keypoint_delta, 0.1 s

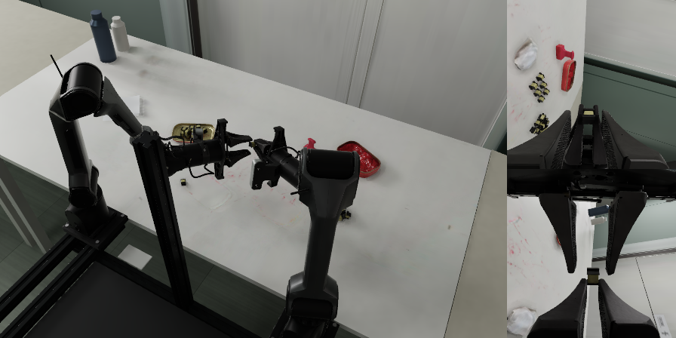R 18 770 818, -56 17 81, 8 -96 26, 12. L -18 769 817, 88 20 44, 8 -96 26, 33. Camera 925, 0 72 69, 100 0 0

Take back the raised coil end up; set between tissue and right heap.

R500500500501494502499506498 L459494506493496512495504509
